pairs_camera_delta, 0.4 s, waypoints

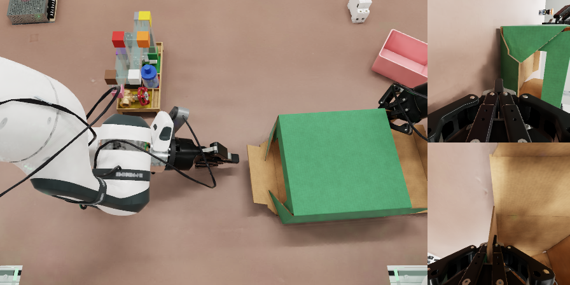R 387 -58 853, -65 27 71, 5 95 -32, 4. L 49 40 838, 91 10 41, 42 -34 -85, 0. Camera 834, 1 -40 -92

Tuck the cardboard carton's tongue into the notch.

R: position x=+0 y=-1 z=+0 rotation rx=+0.1 ry=+0.1 rz=+0.0 grip=-4 | L: position x=+19 y=+1 z=+2 rotation rx=-0.1 ry=-1.3 rz=+0.4 grip=-1
